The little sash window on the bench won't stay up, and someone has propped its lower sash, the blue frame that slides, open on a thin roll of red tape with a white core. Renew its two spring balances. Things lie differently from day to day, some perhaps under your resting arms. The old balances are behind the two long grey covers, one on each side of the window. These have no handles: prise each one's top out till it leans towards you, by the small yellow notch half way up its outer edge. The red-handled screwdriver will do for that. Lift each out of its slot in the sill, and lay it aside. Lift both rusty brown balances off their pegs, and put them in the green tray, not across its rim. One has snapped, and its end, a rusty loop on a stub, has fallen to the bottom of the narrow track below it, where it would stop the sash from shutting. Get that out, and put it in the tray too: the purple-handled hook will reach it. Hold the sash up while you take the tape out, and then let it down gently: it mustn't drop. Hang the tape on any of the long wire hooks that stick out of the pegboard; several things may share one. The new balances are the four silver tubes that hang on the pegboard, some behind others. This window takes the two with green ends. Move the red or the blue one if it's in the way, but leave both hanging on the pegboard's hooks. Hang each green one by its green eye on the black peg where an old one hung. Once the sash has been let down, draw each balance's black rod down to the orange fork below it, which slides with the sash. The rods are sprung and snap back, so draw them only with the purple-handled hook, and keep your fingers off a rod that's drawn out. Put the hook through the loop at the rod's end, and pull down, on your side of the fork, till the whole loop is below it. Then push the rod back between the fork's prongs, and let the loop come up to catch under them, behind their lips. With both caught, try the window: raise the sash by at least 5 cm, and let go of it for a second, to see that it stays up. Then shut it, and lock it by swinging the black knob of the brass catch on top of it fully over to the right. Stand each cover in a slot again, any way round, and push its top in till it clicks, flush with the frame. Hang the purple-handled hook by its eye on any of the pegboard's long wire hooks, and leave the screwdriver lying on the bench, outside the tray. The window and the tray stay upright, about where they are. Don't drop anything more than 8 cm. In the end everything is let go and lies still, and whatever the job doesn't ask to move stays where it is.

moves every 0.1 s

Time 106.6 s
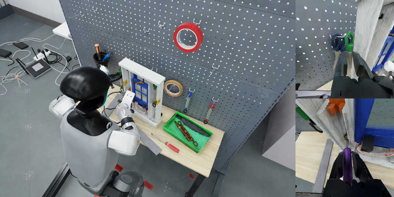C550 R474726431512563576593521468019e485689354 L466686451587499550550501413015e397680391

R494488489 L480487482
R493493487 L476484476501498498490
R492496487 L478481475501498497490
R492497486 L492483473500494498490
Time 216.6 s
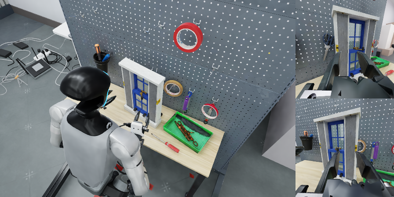C550 R497692392526474593596501473039e495690308 L457693422583475551552500415039e404694357

R503509495498499500500 L492507501
R503507496 L493505502
R503504498 L494502503
R504503499 L495501503
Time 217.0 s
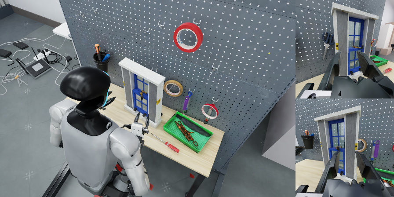C550 R497694391525474593597501474039e495690308 L457695422583476550551500414039e404694358

R504503499 L495500503
R504502499 L495500503
R504502499 L495500503
R503501499 L496500502
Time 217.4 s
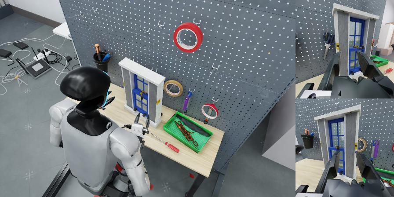C550 R497694391525475594597501474039e495689308 L456694422583476550552500415039e404694358

R502501500 L498501501
hold
hold
hold
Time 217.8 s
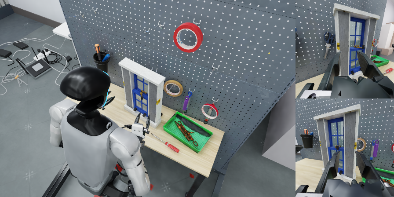C550 R498694391525475594597501474039e496689308 L456695423583476551552500415039e404694358

hold
hold
hold
hold
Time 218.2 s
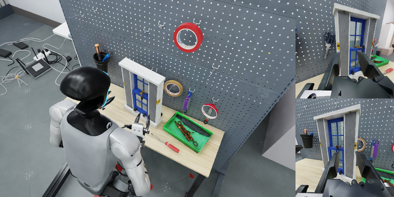C550 R498694391525475594597500474039e496689308 L456695423583476551552500415039e404694358

hold
hold
hold
hold
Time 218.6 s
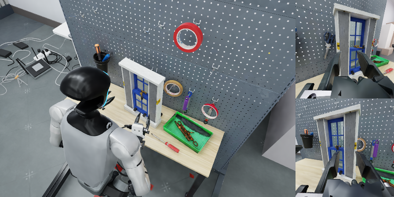C550 R498694391525475594597500474039e496689308 L456695423583476551552500415039e404694358

hold
hold
hold
hold
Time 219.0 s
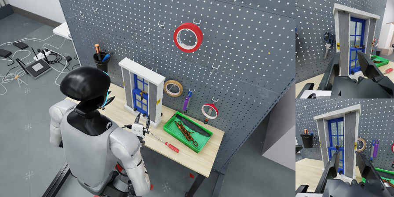C550 R498694391525475594597500474039e496689308 L456695423583476551552500415039e404694358

done
